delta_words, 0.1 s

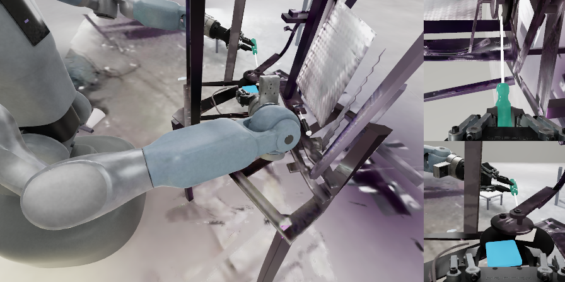R 125 399 585, 1 33 94, 100 -2 -1, 61. L 166 395 869, 83 16 -53, -11 99 13, 18. Camera 1026, 0 74 67, 100 0 0

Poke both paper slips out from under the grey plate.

R down 2 away 2 tipaway 0 open 1 L right 5 up 1 tipaway 0 close 18
